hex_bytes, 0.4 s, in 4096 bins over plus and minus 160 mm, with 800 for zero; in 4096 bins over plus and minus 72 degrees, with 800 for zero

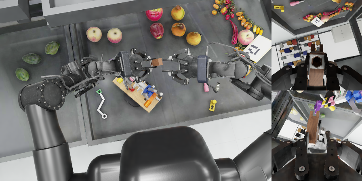R 116 900 311, -83 51 22, -1 39 -92, 37. L 69 939 333, 84 47 27, -16 -26 95, 27. Camera 1314, 0 97 23, 100 0 0

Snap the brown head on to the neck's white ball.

7F97FF8018017FE7FB9158A77C480385B861913FFF
